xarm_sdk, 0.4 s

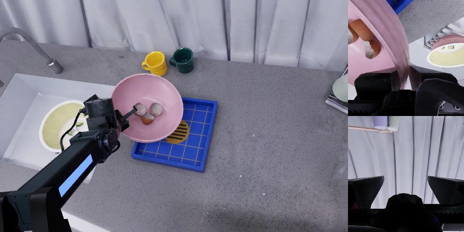R 248 -253 285, 100 -1 -5, 1 100 -1, 84. L 478 374 169, 56 34 -75, -61 79 -10, 9. Camera 157 4 850, 44 24 -87, 11 -97 -21
right.set_servo_cartesian([248.0, -252.7, 285.0, -164.9, 87.0, -165.5])
right.set_gripper_position(850)
left.set_servo_cartesian([478.3, 373.9, 168.8, -172.4, 40.4, -137.6])
left.set_gripper_position(86)

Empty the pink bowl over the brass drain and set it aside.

left.set_servo_cartesian([496.5, 396.0, 223.7, -216.3, 53.1, -180.0])
left.set_gripper_position(0)
